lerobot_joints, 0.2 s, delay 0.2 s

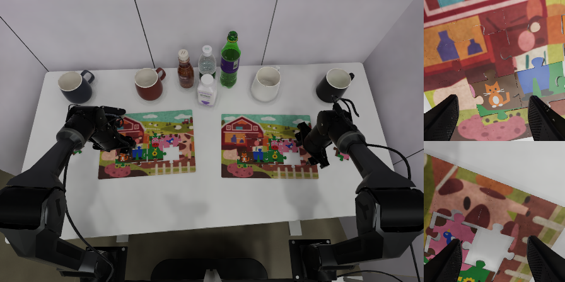R joints -1 97 -60 -2 57 70, 301 -309 45, 1 -1 -100, -94 -34 0, 56. L joints -4 100 -67 -2 59 6, 328 274 44, 1 -4 -100, -19 -98 4, 61. Camera 11 -3 848, 39 -2 -92, -3 -100 1
{"right_j1.pos": -1.1, "right_j2.pos": 97.2, "right_j3.pos": -59.7, "right_j4.pos": -2.0, "right_j5.pos": 57.0, "right_j6.pos": 70.3, "right_grip.pos": 56, "left_j1.pos": -3.9, "left_j2.pos": 99.5, "left_j3.pos": -66.6, "left_j4.pos": -1.7, "left_j5.pos": 58.8, "left_j6.pos": 5.8, "left_grip.pos": 61}

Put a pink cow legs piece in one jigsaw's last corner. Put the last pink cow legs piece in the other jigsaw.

{"right_j1.pos": -19.8, "right_j2.pos": 97.0, "right_j3.pos": -58.7, "right_j4.pos": -3.2, "right_j5.pos": 50.0, "right_j6.pos": 15.4, "right_grip.pos": 60, "left_j1.pos": 18.9, "left_j2.pos": 103.3, "left_j3.pos": -71.4, "left_j4.pos": -7.3, "left_j5.pos": 58.6, "left_j6.pos": 53.5, "left_grip.pos": 65}
